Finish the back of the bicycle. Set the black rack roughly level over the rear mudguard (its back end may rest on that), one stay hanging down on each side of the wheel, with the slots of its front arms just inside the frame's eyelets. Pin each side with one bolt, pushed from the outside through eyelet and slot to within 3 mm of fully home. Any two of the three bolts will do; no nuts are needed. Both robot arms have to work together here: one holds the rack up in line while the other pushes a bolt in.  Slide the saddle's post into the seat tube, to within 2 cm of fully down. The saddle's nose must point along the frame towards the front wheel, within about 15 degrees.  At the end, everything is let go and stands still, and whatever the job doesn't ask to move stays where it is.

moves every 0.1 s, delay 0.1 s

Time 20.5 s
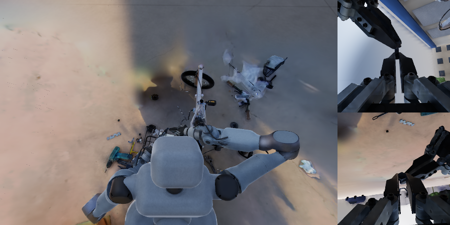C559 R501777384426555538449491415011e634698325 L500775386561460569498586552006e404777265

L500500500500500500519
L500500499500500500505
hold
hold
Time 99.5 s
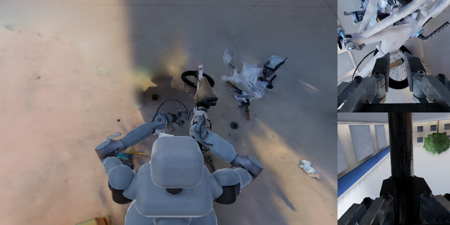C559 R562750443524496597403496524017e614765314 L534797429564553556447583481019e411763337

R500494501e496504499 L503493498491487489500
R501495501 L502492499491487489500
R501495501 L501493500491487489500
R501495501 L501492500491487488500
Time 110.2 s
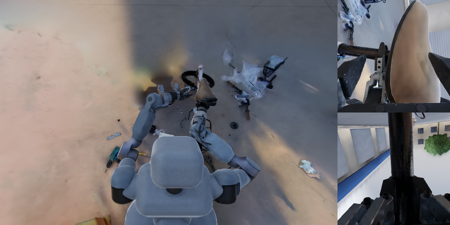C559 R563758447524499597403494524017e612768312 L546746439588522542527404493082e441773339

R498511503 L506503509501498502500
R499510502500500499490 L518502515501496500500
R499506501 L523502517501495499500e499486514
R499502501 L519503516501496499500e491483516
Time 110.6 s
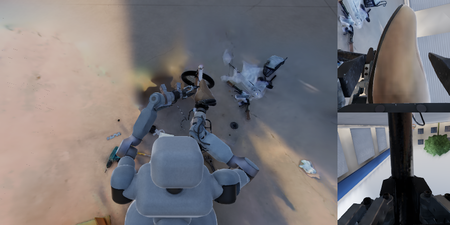C559 R563762448524498597403496524017e611769312 L550746443586522546528404493082e439770342

L511505512
L507506511500497501500
L507504511500497500500e490485512
L508502508e486482513
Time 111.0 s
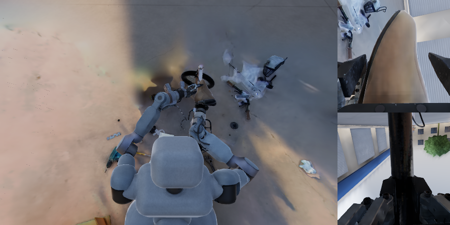C559 R563763448524499597403496524018e610769312 L556747447584521549528404493082e440767346

L503504508501498501500
L501503507
L502503506
L503503507e489486509
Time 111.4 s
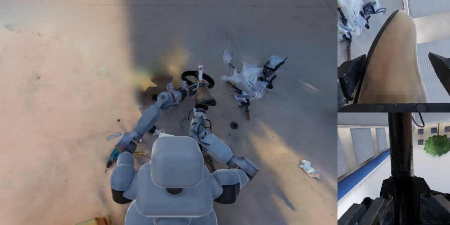C559 R563763448524499597403496524017e610769312 L559747449584521550528404493082e438763349

L503503507e488484511
L501503506
L498502505500499500460
L497502504500499500460
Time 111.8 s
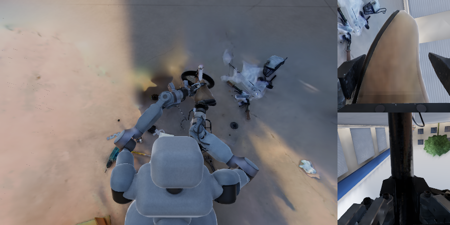C559 R563762448524498597403496524018e610769312 L561748450584522550529405493077e437760352

L497499502500499499460
L497499502500499499460
L497499502500499499460
L497499502500499499460
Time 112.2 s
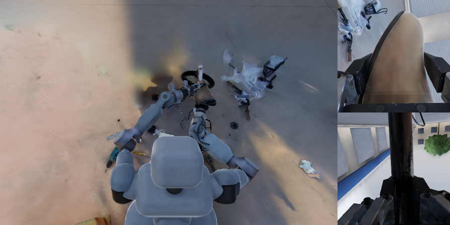C559 R563762448524498597403496524017e610769312 L561749450584522550529405493064e437760352

L498498502
L498498502
L498499502
hold
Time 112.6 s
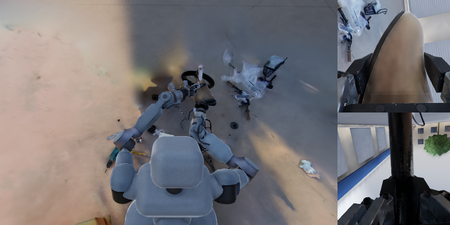C559 R563762448524498597403496524017e610769312 L560749450583522551529404494063e436759352

hold
hold
R500500500500500500525
R500500500500500500525
R500501500500500500521
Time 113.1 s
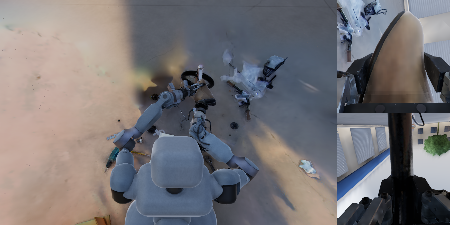C559 R563762448524498597403495524027e610769312 L560749451583521551528404494063e436759352

R501502500500500500507
R501502500
R502502500
R501502500
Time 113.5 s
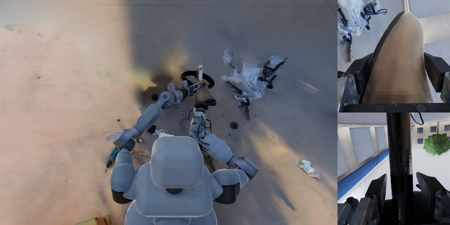C559 R562762448524498597403495524041e610769312 L560749451583521551528404494063e436759352

hold
R497501486
R494501472
R498501470499497500500
R505500476498493501500 Le492492504
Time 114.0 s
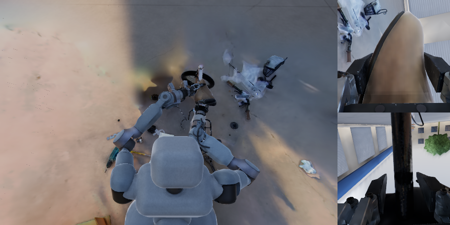C559 R562762441523498597403496523041e613768308 L560749451583521551528404494063e436759352

R521497486498489501500 Le491490505
R531495493498485501500
R528494498499491500500
R527494498499491500500
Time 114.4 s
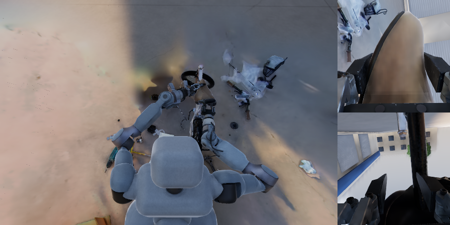C559 R570763436508502600400495508041e628755297 L560749451583521551528404494063e434757353

R527497497498485501500 Le492491504
R530495499499491499500 Le491489505
R528497499498491499500
R528499497497486501500
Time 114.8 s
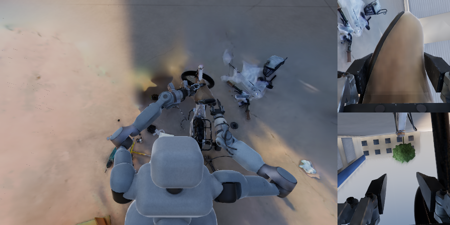C559 R578762435490505599401493491041e639737290 L560749451583521551528404494063e433755354

R533496500499492499500
R531498500499492499500 L502507501500503501490
R530500498497486501500 L504515503500507502490e498487508
R533498501499492499500 L502515504500505501490e498488507
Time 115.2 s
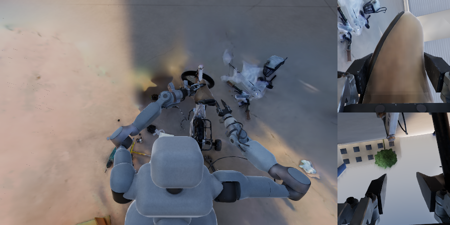C559 R588762434472508596404491473041e643722286 L561749451585521548529405492063e433754355

R533498501499492499500 L501518506500504502490
R528501498497487501500 L503520505499506502490
R534498501498492499500 L502517505499505502490
R520497503 L502519505499505502490e503485509
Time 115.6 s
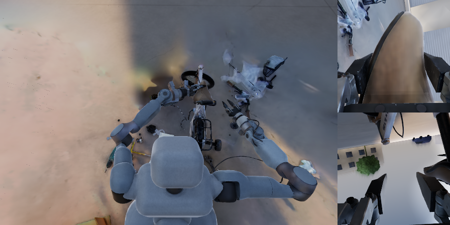C559 R599762433457511590410489458041e644715284 L562755452588522541529405489063e433750357

R505498502 L504522505500507503490e505481512
R500498501 L501520505499505503490
R500498501 L500521505499503503490
R500498501 L500523504499503503490
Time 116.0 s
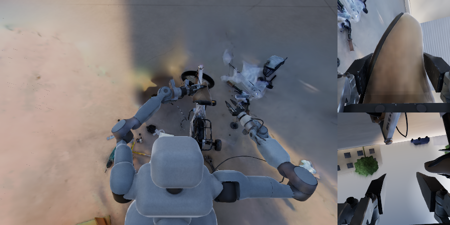C559 R602762433457511589410490457041e644715284 L564757453591523534529405486063e435744361

R500498501 L499525505499503504490e505484508
R500498501 L498525504498503504490e503482509
L497524503499501505490
L496525504499500504490
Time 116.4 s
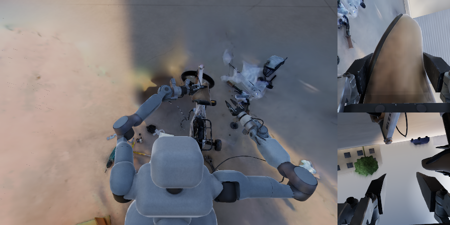C559 R602761433456511589410490457041e644715284 L565759454593523529528405484062e437740363

L496525503498499503490
L495526504498499503490e499491503
L495527503498499504490e499489504
L493526502499499505490
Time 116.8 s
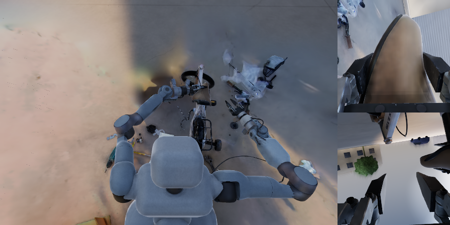C559 R602761433456511589410490457041e644715284 L566761455593522528527405484062e438738364

L493523503499499504490
L493522502499499504490
L493520502498499504490
L493519502498499504490
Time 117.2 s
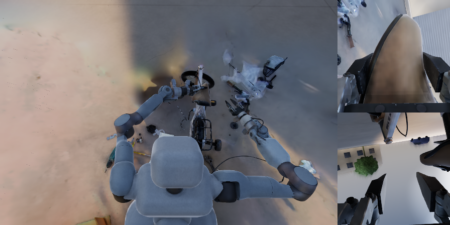C559 R602761433456511589410490457041e644715284 L566762455593523528528405483062e438736365

L493518502499499503490
L494515503499499503490
L495512503
L495510503
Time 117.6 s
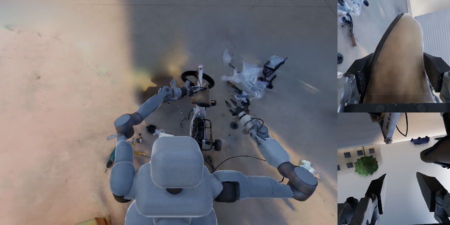C559 R602761433456511589410490457041e644715284 L566765455593524528529406484062e438737365

L495508502
L496505502
L497503502
L497500502
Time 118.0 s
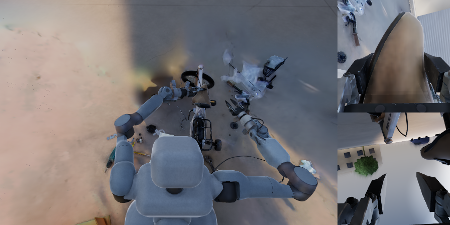C559 R602761433456511589410490457041e644715284 L565767455592526528531406485062e438737365

L498499502
L498499502
L499498502
L499498501
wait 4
L500498500500500500523
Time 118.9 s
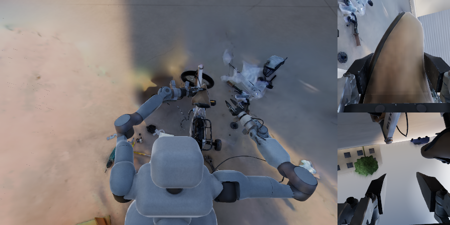C559 R602761433456511589410490457041e644715284 L564768455592526528531406485062e438737365

L500498500500500500523
L501498500500500499519
L508496495500501498505
L509496493
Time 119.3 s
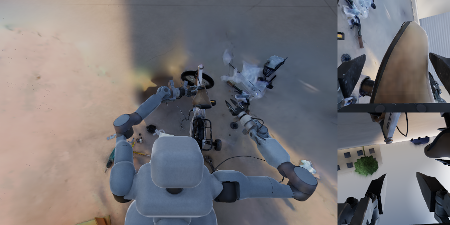C559 R602761433456511589410490457041e644715284 L562768457591527530533407486083e437737365

L507496495
L504497498
L488494494
L472491491
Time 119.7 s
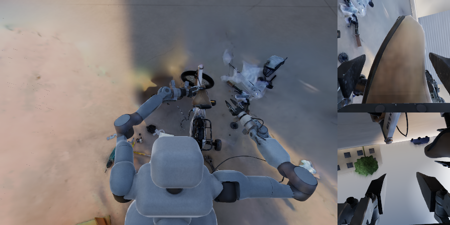C559 R602761433456511589410490457041e644715284 L563767455592527529532406485083e437737364

L473493494
L476492492
L475490487e469490493
L474492492e472487495
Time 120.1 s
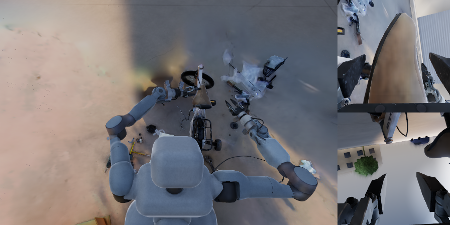C559 R602761433456511589410490457041e644715284 L553764452592526529531406486083e426736362

L475494492
L478493489
L476493492
L487495495
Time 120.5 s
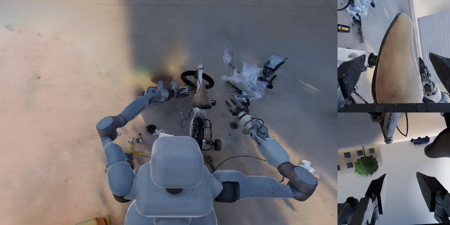C559 R602761433456511589410490457041e644715284 L542762449592526529532406486083e415733359

L491495495
L489495494e488488497
L485496497e487486497
L489498497
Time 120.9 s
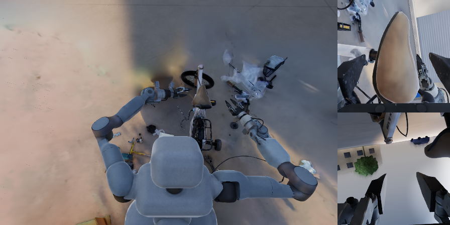C559 R602761433456511589410490457041e644715284 L537760447592526529531406486083e411731357

L492498497
L493498497
L492498498
L493498497
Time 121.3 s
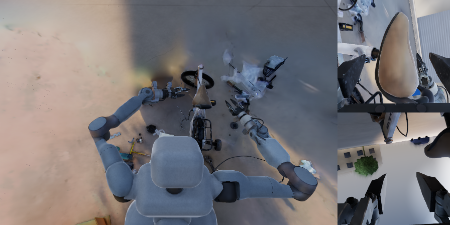C559 R602761433456511589410490457041e644715284 L534759446592526529531406486083e407728356

L493497498e494491499
L496498498e496491500
L498500500
hold
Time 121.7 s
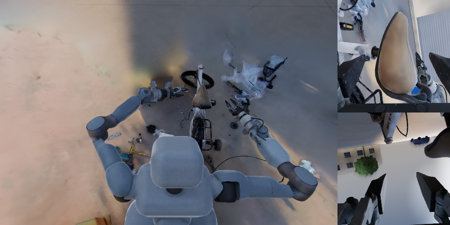C559 R602761433456511589410490457041e644715284 L532758446592526529531406485083e406726355

hold
hold
hold
hold
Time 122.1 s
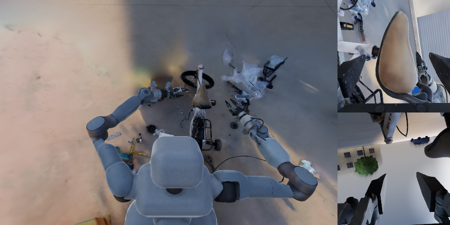C559 R602761433456511589410490457041e644715284 L532758446592526529531406485083e406726355

hold
hold
hold
hold
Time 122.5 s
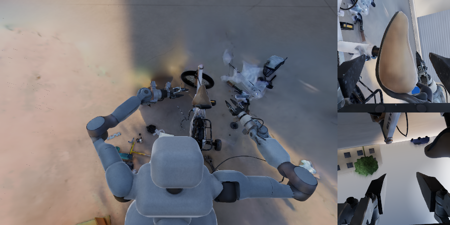C559 R602761433456511589410490457041e644715284 L532758446592526529531406485083e406726355

hold
hold
hold
hold
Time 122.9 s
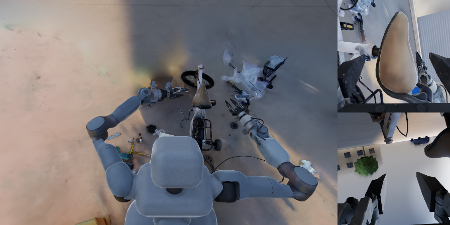C559 R602761433456511589410490457041e644715284 L532758446592526529531406486083e406726355

done
